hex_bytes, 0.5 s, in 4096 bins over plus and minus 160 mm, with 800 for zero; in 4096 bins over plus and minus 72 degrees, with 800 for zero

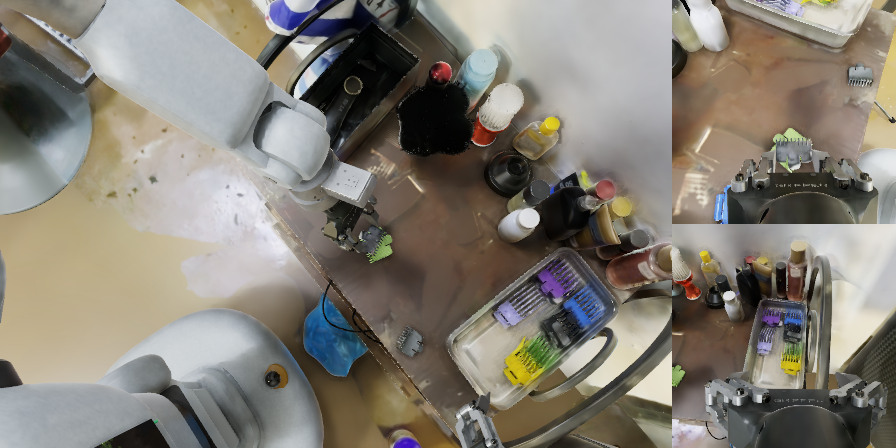R 219 724 -103, 41 82 40, 68 1 -73, 102. L 54 919 154, 39 89 -23, -46 -3 -89, 43. Camera 962, 0 98 19, 100 0 0

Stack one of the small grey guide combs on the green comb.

8008008008008008000006C87E1725800800800B2E
